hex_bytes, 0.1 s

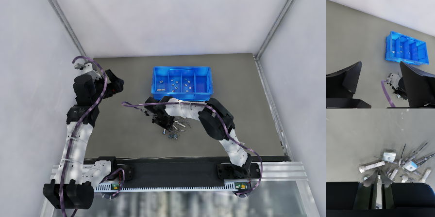R -9 937 377, -6 100 5, 54 -1 84, 5. L -250 651 480, 13 37 92, 92 -39 3, 84. Camera 952, -4 88 47, 100 4 0

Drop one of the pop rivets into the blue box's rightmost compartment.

7E387B7347F183785EFFF800800800800800800000
